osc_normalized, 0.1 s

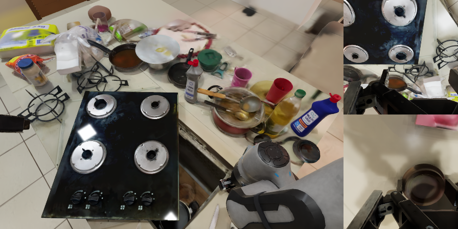R 318 -233 7, 0 0 -100, -28 96 0, 64. L 346 375 394, 46 -2 -89, 0 100 -2, 88. Camera 150 0 764, 54 2 -84, 4 -100 0

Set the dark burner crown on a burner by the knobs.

[0.000, -0.001, 0.055, -0.001, 0.004, 0.000, -0.23, 0.000, 0.000, 0.000, 0.000, 0.000, 0.000, -1.00]
